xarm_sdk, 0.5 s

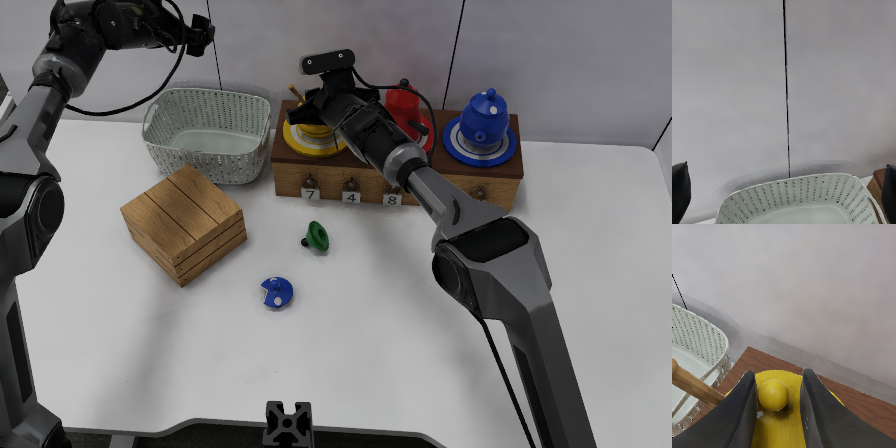R 593 39 184, 80 39 -45, 45 -89 1, 22. L 597 249 298, 81 -17 -56, -24 -97 -5, 99. Camera -205 -59 891, 61 5 -79, 9 -100 0
right.set_servo_cartesian([592.8, 39.3, 183.7, 178.6, -63.5, 27.8])
right.set_gripper_position(189)
left.set_servo_cartesian([597.2, 248.8, 297.9, -175.3, -56.1, -17.6])
left.set_gripper_position(845)

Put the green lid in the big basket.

right.set_servo_cartesian([584.2, 37.7, 192.1, 179.8, -64.4, 27.0])
right.set_gripper_position(178)
left.set_servo_cartesian([597.2, 248.8, 298.0, -175.4, -56.1, -17.6])
left.set_gripper_position(848)
